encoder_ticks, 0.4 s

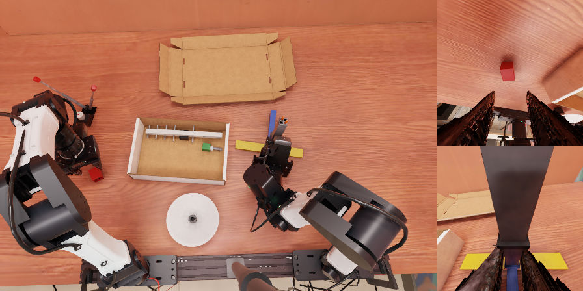R joints 45 103 19 50 51 30, 321 -119 66, 94 -17 -31, -19 -98 -4, 20. L joints 24 109 78 -73 -3 5, 264 379 82, -23 -5 -97, 32 -95 -2, 49. Camera 38 30 885, 33 0 -95, -3 -100 -1
2556,3224,2269,2614,2633,2393,20,2325,3291,2940,1221,2017,2105,49

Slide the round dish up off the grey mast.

2559,3242,2253,2609,2701,2412,9,2356,3313,2959,1233,2045,2035,50
